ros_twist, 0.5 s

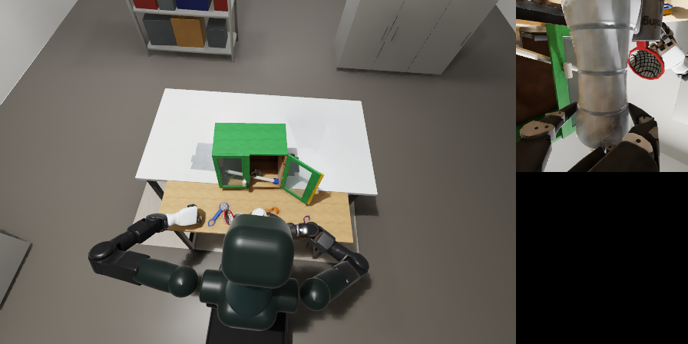R 314 -15 158, 59 81 -1, -81 59 0, 56, tips 22 57 204, 18 131 202, 3 69 135, -20 76 137, -43 84 138. L 333 312 34, 44 -7 -89, 6 -99 11, 50, tips 5 79 186, 9 148 181, 20 97 133, 42 104 129, 65 111 125. Camera -82 -16 1277, 49 2 -87, 9 -100 2

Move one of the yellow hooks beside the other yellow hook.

right_twist: {linear: {x: -0.001, y: 0.002, z: -0.003}, angular: {x: 0.00, y: 0.00, z: 0.00}}
right_gripper: {position: 0.011}
right_thumb: {thumb_x: 0.000, thumb_y: 0.000, thumb_z: 0.000}
right_index: {index_x: 0.000, index_y: 0.000, index_z: 0.000}
right_middle: {middle_x: 0.000, middle_y: 0.000, middle_z: 0.000}
right_ring: {ring_x: 0.000, ring_y: 0.000, ring_z: 0.000}
right_little: {little_x: 0.000, little_y: 0.000, little_z: 0.000}
left_twist: {linear: {x: -0.003, y: 0.001, z: -0.012}, angular: {x: 0.07, y: -0.09, z: -0.40}}
left_gripper: {position: 0.054}
left_thumb: {thumb_x: 0.000, thumb_y: 0.000, thumb_z: 0.000}
left_index: {index_x: 0.000, index_y: 0.000, index_z: 0.000}
left_middle: {middle_x: 0.000, middle_y: 0.000, middle_z: 0.000}
left_ring: {ring_x: 0.000, ring_y: 0.000, ring_z: 0.000}
left_little: {little_x: 0.000, little_y: 0.000, little_z: 0.000}
